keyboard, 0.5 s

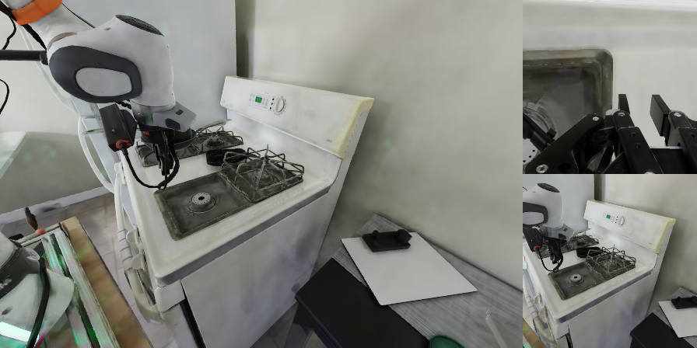R -280 285 466, -21 96 20, -57 -28 77, 27. Camera 353, 3 53 85, 100 -5 0

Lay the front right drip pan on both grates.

> d4 f20 s11 x1
